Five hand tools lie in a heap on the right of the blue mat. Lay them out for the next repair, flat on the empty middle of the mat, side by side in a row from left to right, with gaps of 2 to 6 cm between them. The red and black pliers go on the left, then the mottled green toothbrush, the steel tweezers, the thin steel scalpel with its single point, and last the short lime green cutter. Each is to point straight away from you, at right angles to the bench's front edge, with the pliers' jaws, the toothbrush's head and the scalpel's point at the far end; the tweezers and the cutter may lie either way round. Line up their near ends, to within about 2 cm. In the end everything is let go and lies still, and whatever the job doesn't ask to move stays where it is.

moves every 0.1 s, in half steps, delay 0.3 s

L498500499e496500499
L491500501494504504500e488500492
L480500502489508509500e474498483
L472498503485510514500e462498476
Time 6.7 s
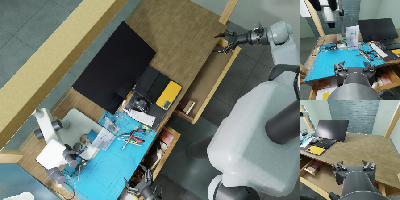C573 R586745405420558516520501598090e671723308 L478744240446560559573498568089e599699162

L461496504481512519500e453494471
L453492509477518524500e438492464
L445484513473522531500e424488462
L437476519471524535500e414482460
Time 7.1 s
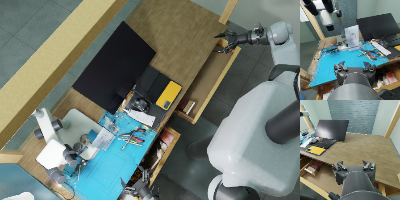C573 R586745405420558516520501598090e671723308 L474744240444561556576510564089e593699158

L432468527468526538500e402478460
L428458539466530545500e390472463
L429446552466534550500e384462469
L434438564465538554500e376454475
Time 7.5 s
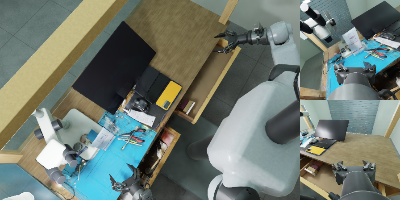C573 R586745405420558516520501598090e671723308 L461740243439559553579540547089e577695151

L439426579464542557500e369444483
L453420596465546560500e365434492
L469416610464550562500e366424503
L490420621464554562500e368414514
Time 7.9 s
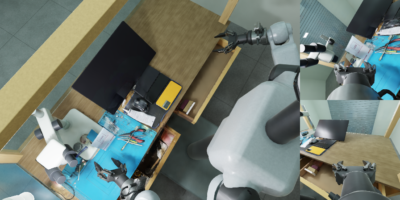C573 R586745405420558516520501598090e671723308 L446727254432547556563576513089e553687145

L511424628465560564500e373402526
L536436630465562564500e381394540
L557454629464564564500e389388553
L579472622462568561500e400382565
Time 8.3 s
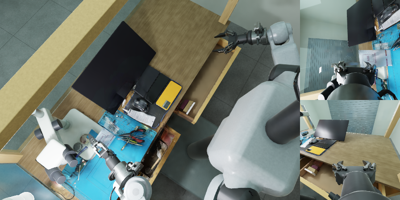C573 R586745405420558516520501598090e671723308 L441709277437532571519595474089e526670147

L594494608463570559500e413378576
L600516585460572556500e429374586
L604540561457572553500e443376593
L596552535455570552500e460380600
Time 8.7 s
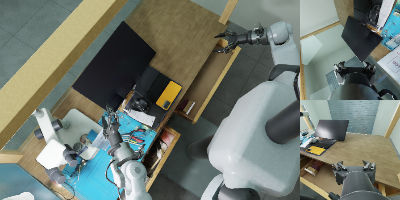C573 R586745405420558516520501598090e671723308 L455700304463528588458580457089e504647158

L588570509454568548500e473384605
L572576486453564545500e486390609
L553582461449560544500e501398610
L534578442448558541500e513404610
